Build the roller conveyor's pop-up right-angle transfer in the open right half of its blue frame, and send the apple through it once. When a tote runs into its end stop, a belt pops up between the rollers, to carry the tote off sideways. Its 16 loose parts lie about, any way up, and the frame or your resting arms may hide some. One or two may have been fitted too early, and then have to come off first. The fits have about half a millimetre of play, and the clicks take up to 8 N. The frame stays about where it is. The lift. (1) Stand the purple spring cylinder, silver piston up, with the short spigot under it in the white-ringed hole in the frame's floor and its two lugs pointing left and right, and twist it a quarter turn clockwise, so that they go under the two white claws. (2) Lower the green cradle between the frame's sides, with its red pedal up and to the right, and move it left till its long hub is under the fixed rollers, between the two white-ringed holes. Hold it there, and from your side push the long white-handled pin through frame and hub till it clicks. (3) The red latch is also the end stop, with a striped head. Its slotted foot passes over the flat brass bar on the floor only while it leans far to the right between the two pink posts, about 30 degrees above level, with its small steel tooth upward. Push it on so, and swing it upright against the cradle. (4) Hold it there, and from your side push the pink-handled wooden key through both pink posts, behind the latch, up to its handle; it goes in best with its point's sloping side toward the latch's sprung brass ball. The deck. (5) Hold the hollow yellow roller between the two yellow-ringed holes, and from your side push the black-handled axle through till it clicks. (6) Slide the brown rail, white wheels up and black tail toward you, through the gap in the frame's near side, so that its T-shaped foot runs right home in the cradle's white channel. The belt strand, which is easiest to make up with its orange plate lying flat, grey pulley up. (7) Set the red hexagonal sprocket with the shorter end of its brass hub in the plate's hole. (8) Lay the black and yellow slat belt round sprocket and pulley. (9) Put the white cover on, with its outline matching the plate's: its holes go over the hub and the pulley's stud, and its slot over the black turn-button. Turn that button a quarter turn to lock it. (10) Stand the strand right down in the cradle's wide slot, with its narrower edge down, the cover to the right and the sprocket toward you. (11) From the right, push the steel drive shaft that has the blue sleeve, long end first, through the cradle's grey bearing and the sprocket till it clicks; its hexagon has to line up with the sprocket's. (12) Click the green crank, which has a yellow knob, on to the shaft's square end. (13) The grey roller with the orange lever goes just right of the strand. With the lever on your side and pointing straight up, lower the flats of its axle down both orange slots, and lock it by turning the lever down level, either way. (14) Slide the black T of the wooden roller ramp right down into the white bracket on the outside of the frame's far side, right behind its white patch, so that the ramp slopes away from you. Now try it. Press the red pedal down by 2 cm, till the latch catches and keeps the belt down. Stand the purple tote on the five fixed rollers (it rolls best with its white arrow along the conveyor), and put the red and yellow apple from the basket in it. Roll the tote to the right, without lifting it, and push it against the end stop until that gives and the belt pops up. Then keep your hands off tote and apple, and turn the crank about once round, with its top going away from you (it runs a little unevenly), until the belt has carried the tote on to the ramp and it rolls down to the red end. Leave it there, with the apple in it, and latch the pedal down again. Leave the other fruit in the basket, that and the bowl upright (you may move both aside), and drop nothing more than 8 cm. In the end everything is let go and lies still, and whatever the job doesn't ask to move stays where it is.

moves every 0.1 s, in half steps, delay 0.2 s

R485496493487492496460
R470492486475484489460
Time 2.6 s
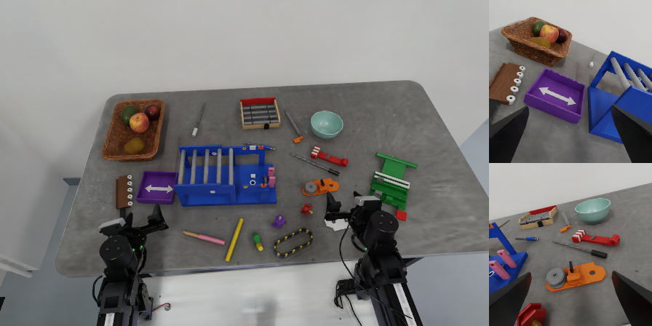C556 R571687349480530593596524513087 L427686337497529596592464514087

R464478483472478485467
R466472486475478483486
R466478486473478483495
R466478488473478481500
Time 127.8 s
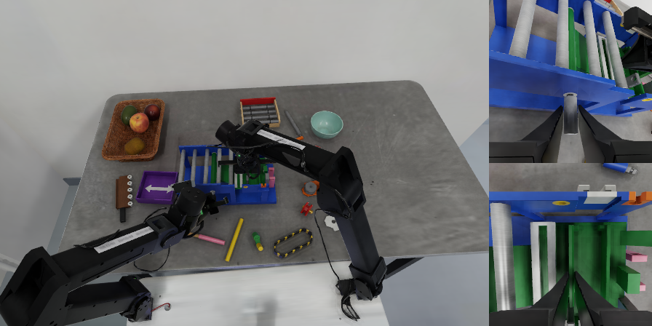C556 R501693371500597525600499504005 L476691349528564572590457503014

L499494508
L499494508
L499494506
L499494506
L499494504
L499494504
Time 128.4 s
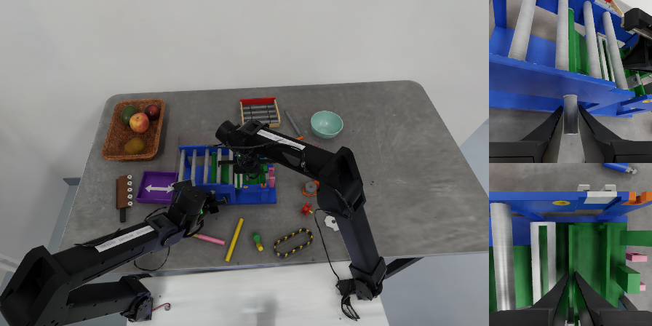C556 R501693371500597525600499504005 L476691349528564572591458503014

L499494504
L499496504
L499496504
L499496504
L500496502
L500496502
L500496502
L500496502
L500496502
L498498502
R500500500502500502516 L498498502502498500516
R500500500502500502516 L498498502502498500516
R500502500500500500512 L500500500500500498513
R503510494 L499524486489504502500
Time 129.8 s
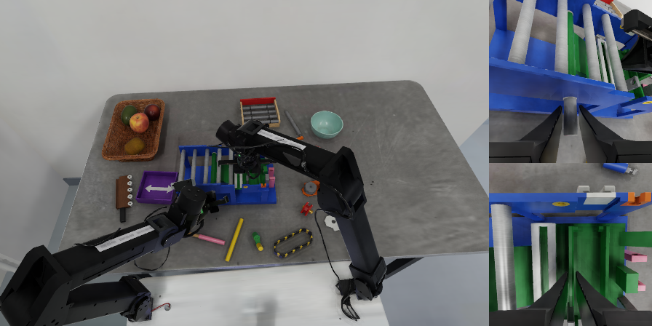C556 R501693371500597525600499503008 L476691350527563572591458502016

R503510494 L499524486489504502500
R501506496 L499522486491502503500
R498504498 L498518487494502501500
R498504498 L499512492
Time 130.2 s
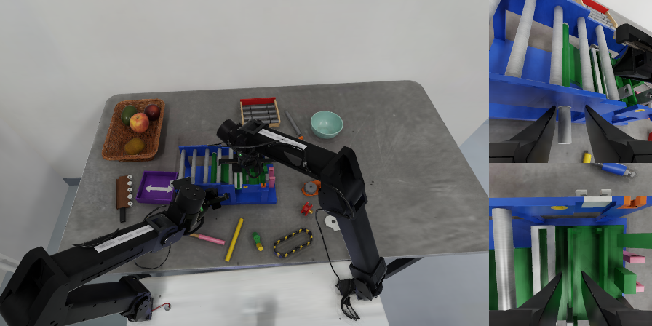C556 R501692372499597526600500503019 L476688351527560575590457502029

L501506496
R501476494 L496492487
R500452488 L492482476
R501436484 L489476470
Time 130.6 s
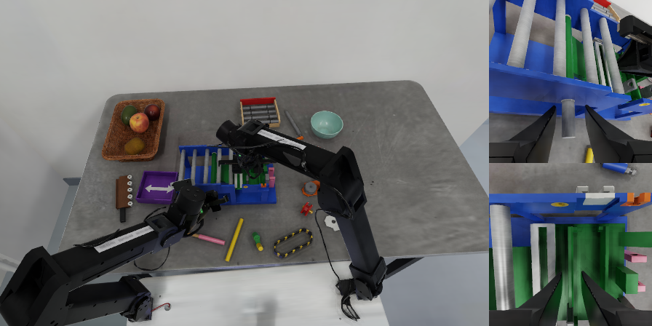C556 R501692372500597525600499503019 L476690350528562573590457502029

R501432482 L488478467
R510428492500506500500 L485478469
R514424501498512500500 L485478471
R513452504498510500500 L489484484
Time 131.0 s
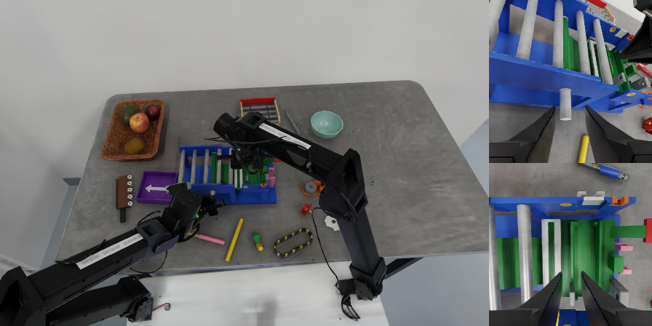C556 R500682369499597525600500504019 L474685344529562573590457501029

R528484515496522499500 L495490495
R537494529494534501500 L498494502
R544494538493542505500 L499492504
R546498537493544505500 L499492504
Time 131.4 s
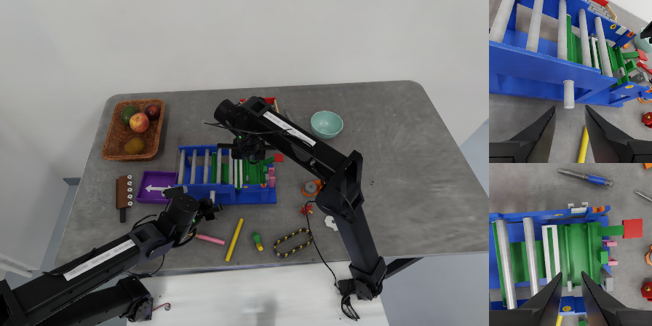C556 R503673371501597524600501494019 L473684341528563572591458502029

R545504532493544505500 L499492504
R543504530493544505500 L500492502
R545504531495544505500 L500494502
R546506529495544505500
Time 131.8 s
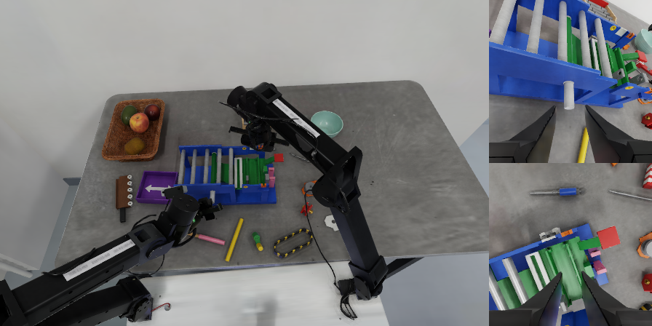C556 R511672379504598521594503467019 L473683341528563573591458502029

R546508529495544505500
R546508529495544505500
R548510527493544505500
R548510525493544505500
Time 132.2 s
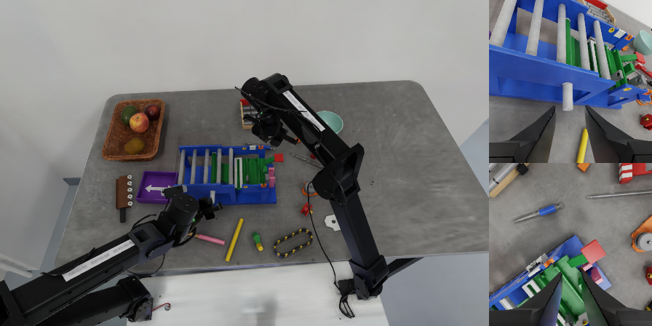C556 R519673386506598517581505442019 L473683341528562573590457502029

R551514523493544505500
R551514521495544503500
R551516521495544503500
R549516521495544503500
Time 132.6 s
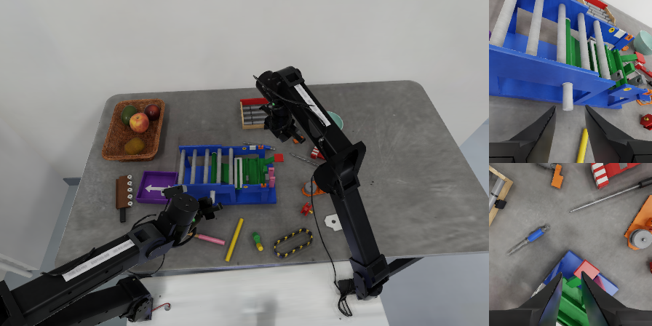C556 R528675391507599512562505422019 L473683341528562573590457502029

R549518521495544503500
R551518521495544503500
R551520521495544503500
R551520519493544503500
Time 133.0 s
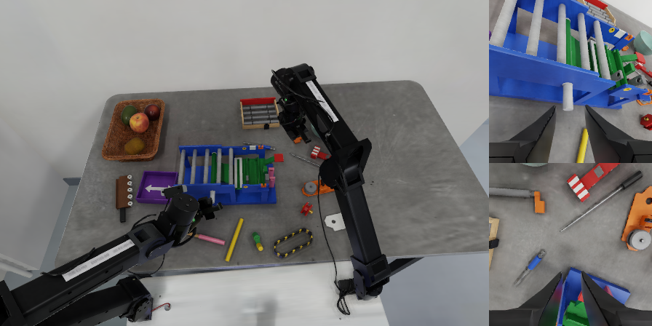C556 R537678396507599509538505408019 L473683341528562573590457502029

R552522517493544503500
R552522517493546503500
R552524515493546503500
R554524514493544503500
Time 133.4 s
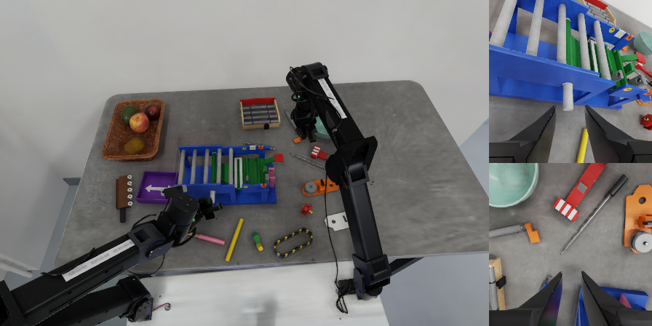C556 R547682400507600505511504401019 L473683341528562573590457502029

R554526514493544503500
R555526512493544503500
R553528510493544503500
R548526507495540503500
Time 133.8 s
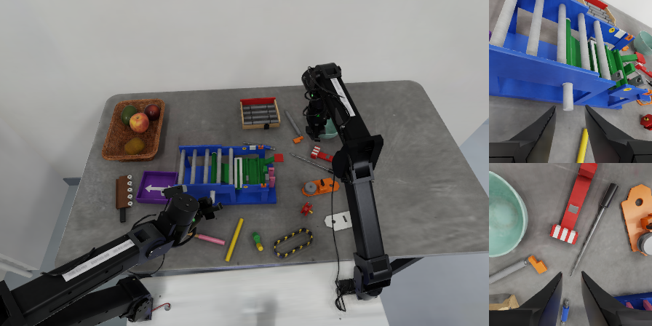C556 R558687404506600501483502401019 L473683341528562573590457502029

R534520504496528501500
R521522496498520502500
R514524488496514501500
R514518492500512502500
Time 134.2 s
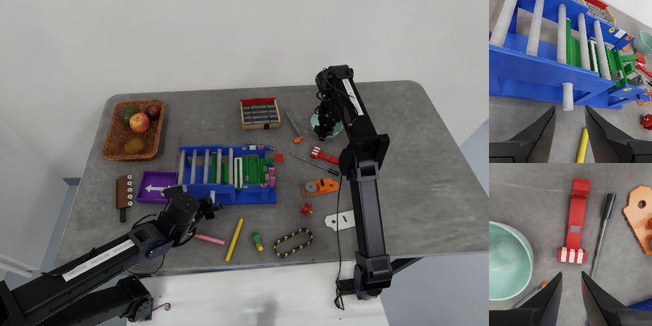C556 R566691405505600497462499407019 L473683341528562573590457502029

R513512496502510500500
R511510496500508500500
R511510496500508500500
R510510492498506500500
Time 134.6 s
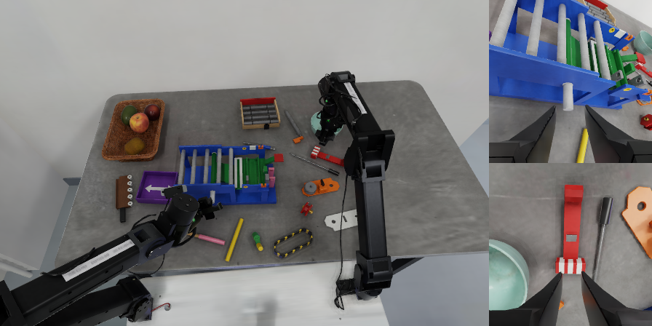C556 R568695404504600496456498410019 L473683341528562573590457502029

R510508492498506500500
R509506494
R507502495
R503498496
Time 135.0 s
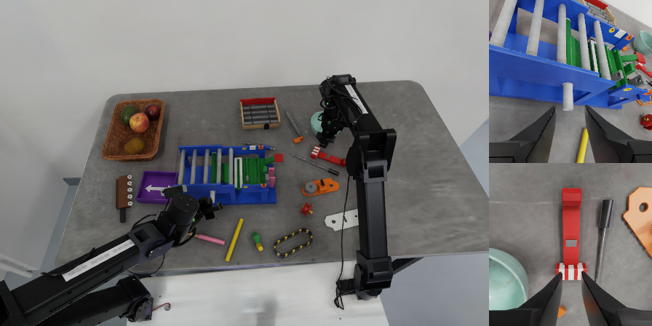C556 R569697403504600496453498411019 L473683341528562573590457502029

R503496494
R503496494
R503498494
R501498496
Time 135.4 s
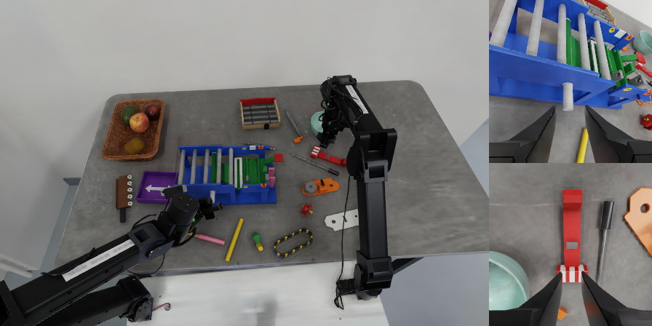C556 R570698403504600496453498412019 L473683341528562573590457502029

hold
hold
hold
hold
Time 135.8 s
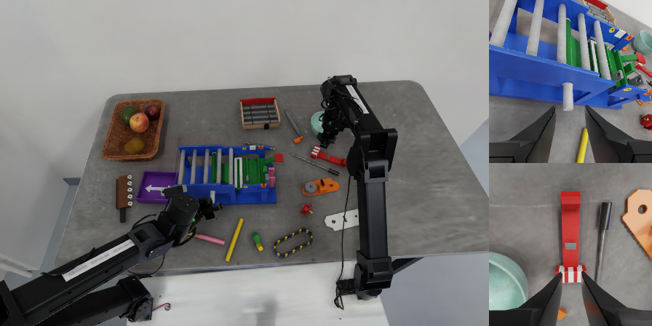C556 R570698403504600495453498412019 L473683341528562573590457502029

hold
R502516498502502500528
R505534497502502500528
R506546499502500500517
R506544501
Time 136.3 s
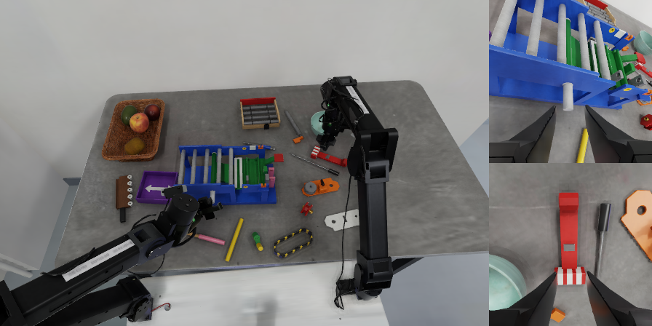C556 R570699402504600495452498412038 L473683341528562573590457502029

R504528503
R501520504
R501520504
R500522500
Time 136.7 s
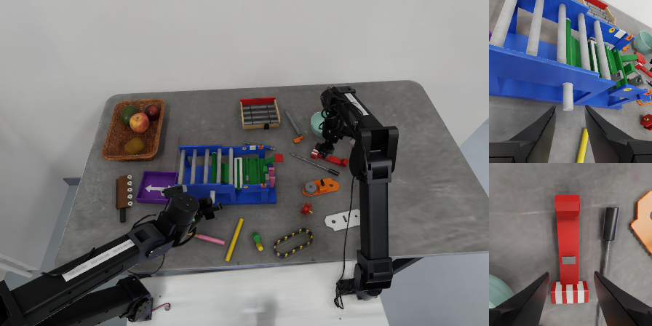C556 R572706401504600495451498413048 L473683341528562573590457502029

R500520500
R500518500
R500516502
R500518500
